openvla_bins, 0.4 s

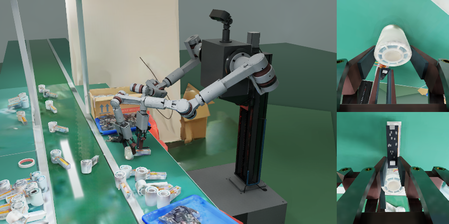R -158 186 1874, -12 95 28, 45 30 -84, 19. L -207 210 1856, 17 80 57, -73 -28 62, 55. Camera 880, 0 -94 -34

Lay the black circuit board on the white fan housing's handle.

128 132 128 128 128 128 56 128 128 128 128 128 128 161
